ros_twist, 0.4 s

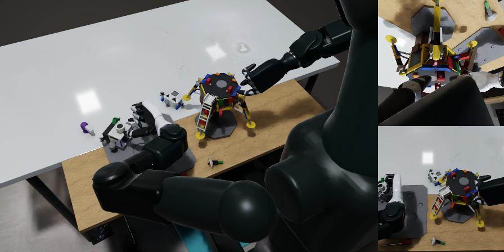R 410 -72 227, 49 44 -75, -64 77 4, 29, tips -30 57 214, -22 101 208, -28 67 143, -46 80 131, -69 89 130. L 531 274 100, 57 66 -49, 77 -64 4, 41, tips 5 61 219, 0 122 214, 16 73 153, 34 84 140, 58 94 142. Camera -140 383 901, 56 -28 -78, -45 -89 0

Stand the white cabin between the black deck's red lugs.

right_twist: {linear: {x: 0.003, y: -0.002, z: 0.001}, angular: {x: 0.00, y: -0.01, z: -0.02}}
right_gripper: {position: 0.036}
right_thumb: {thumb_x: 0.000, thumb_y: 0.000, thumb_z: 0.000}
right_index: {index_x: 0.000, index_y: 0.000, index_z: 0.000}
right_middle: {middle_x: 0.000, middle_y: 0.000, middle_z: 0.000}
right_ring: {ring_x: 0.000, ring_y: 0.000, ring_z: 0.000}
right_little: {little_x: 0.000, little_y: 0.000, little_z: 0.000}
left_twist: {linear: {x: 0.018, y: 0.023, z: -0.022}, angular: {x: 0.00, y: 0.00, z: -0.01}}
left_gripper: {position: 0.041}
left_thumb: {thumb_x: 0.000, thumb_y: 0.000, thumb_z: 0.000}
left_index: {index_x: 0.000, index_y: 0.000, index_z: 0.000}
left_middle: {middle_x: 0.000, middle_y: 0.000, middle_z: 0.000}
left_ring: {ring_x: 0.000, ring_y: 0.000, ring_z: 0.000}
left_little: {little_x: 0.000, little_y: 0.000, little_z: 0.000}
